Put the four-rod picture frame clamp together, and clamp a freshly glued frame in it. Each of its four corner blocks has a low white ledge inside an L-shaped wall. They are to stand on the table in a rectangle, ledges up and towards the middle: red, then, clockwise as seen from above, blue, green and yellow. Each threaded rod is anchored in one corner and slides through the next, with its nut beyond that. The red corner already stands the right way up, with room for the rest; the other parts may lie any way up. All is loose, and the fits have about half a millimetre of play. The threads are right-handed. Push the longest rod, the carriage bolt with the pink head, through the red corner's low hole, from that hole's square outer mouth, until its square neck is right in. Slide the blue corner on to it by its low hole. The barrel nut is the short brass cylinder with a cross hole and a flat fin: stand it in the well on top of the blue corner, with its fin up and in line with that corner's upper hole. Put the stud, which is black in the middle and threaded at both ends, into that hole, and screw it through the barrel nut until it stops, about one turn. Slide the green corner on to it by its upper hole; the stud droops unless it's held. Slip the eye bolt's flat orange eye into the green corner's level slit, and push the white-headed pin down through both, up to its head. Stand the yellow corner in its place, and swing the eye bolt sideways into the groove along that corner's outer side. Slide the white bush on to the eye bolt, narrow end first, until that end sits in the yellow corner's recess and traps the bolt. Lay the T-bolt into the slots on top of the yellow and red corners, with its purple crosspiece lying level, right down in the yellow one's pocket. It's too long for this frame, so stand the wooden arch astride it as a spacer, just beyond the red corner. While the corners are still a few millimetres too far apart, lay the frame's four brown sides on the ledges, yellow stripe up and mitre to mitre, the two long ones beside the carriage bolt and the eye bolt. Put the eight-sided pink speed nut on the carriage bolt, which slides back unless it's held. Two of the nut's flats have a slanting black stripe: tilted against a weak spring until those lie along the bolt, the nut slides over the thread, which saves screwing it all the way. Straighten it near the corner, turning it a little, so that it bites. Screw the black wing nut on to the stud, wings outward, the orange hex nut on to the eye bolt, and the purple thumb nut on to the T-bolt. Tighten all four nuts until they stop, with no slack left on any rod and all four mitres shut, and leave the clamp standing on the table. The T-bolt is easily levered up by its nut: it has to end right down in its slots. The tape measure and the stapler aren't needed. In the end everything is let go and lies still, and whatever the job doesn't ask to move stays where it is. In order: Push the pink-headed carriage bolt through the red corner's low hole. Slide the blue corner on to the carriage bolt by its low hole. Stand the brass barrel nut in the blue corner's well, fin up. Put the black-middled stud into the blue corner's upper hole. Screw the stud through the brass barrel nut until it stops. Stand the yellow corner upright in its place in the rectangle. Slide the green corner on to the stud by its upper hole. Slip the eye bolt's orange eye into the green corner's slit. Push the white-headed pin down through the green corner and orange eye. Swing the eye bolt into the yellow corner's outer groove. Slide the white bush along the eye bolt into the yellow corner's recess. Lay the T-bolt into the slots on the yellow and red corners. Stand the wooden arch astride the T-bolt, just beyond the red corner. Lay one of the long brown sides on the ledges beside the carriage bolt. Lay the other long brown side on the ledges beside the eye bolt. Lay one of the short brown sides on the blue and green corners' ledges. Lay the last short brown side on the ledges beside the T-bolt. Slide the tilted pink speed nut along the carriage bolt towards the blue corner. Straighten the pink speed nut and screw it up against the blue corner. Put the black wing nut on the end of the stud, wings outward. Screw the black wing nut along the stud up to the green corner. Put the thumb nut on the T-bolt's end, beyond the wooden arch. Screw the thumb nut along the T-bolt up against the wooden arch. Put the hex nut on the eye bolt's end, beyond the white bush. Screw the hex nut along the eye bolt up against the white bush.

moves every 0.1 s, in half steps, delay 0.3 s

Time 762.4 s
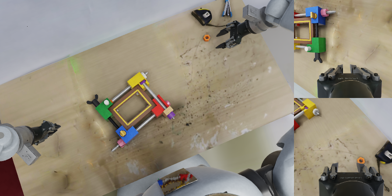C578 R572788371449586500511507599051e623653316 L418779282526593525433536435020e390664182

L494492510
L494494510
L494494510
L494492510
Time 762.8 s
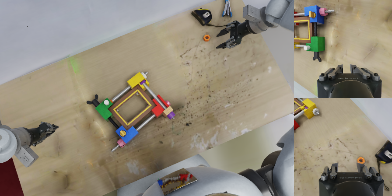C578 R572788371449586500511507599051e623653316 L417779281526593526433537436020e390664181

L494492510
L494492510
L494492510
L494492510
L494494508
L496498505
L497498503
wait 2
